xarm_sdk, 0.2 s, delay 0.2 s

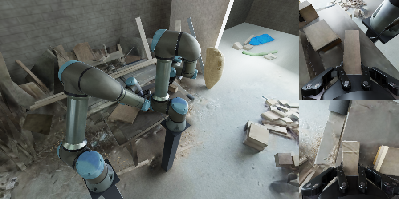R 347 -563 83, 15 4 -99, -26 96 0, 47. L 254 -232 74, -21 -31 -93, -83 55 0, 57. Camera -386 248 972, 56 -44 -71, -62 -79 0
right.set_servo_cartesian([346.6, -563.3, 82.7, 179.8, 8.8, -164.7])
right.set_gripper_position(453)
left.set_servo_cartesian([254.4, -232.3, 74.4, -179.9, -22.0, -123.5])
left.set_gripper_position(556)

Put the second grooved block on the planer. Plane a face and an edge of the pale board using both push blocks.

right.set_servo_cartesian([347.3, -563.5, 88.8, 179.8, 8.8, -164.7])
right.set_gripper_position(68)
left.set_servo_cartesian([258.0, -229.7, 114.1, -179.8, -21.8, -123.5])
left.set_gripper_position(166)
